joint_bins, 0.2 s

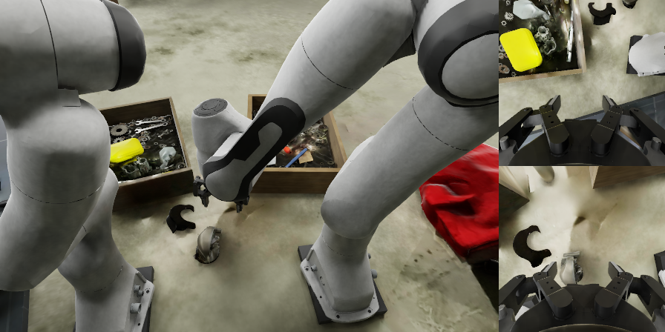R joints 46 -20 20 -169 12 149 30, 153 -2 133, 1 -1 -100, -35 -94 0, 85. L joints 63 -31 -35 -149 -20 110 83, 315 427 265, -14 -12 -98, -99 -6 15, 70. Camera -356 -4 794, 70 -10 -71, -14 -99 0

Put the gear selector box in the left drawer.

133 140 137 133 126 135 130 255 132 125 133 125 128 135 125 209
